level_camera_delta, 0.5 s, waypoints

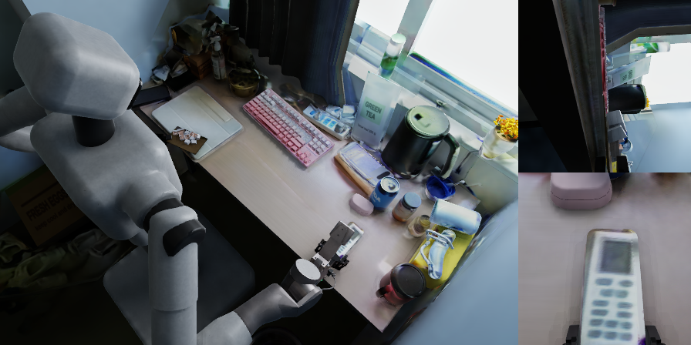R 228 1018 336, 50 69 52, 72 0 -70, 56. L -325 1022 753, 96 -4 27, -3 -100 -4, 9. Camera 1039, 0 86 51, 100 0 0

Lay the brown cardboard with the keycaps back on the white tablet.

R500500500500500500514 L496500498500500500505
